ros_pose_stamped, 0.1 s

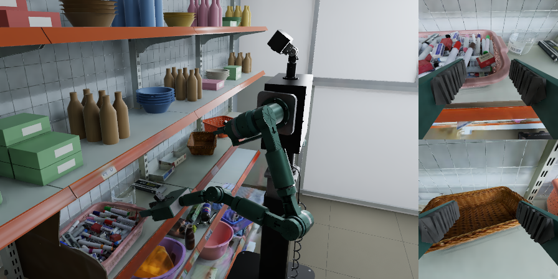R 450 -440 125, 94 4 -33, 3 -100 -3, 80. L 374 530 118, 90 -2 -43, -3 -100 -1, 56. Camera -225 1396 779, 35 -87 -34, -93 -37 0
right_pose: {position: {x: 0.4501, y: -0.4397, z: 0.1247}, orientation: {x: -0.816, y: -0.006, z: -0.577, w: 0.020}}
right_gripper: {position: 0.0800}
left_pose: {position: {x: 0.3737, y: 0.5298, z: 0.1182}, orientation: {x: 0.846, y: -0.014, z: 0.533, w: 0.003}}
left_gripper: {position: 0.0564}

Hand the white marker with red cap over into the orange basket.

right_pose: {position: {x: 0.4501, y: -0.4397, z: 0.1247}, orientation: {x: -0.816, y: -0.007, z: -0.577, w: 0.019}}
left_pose: {position: {x: 0.3770, y: 0.5410, z: 0.1203}, orientation: {x: 0.851, y: -0.014, z: 0.525, w: 0.002}}
left_gripper: {position: 0.0530}
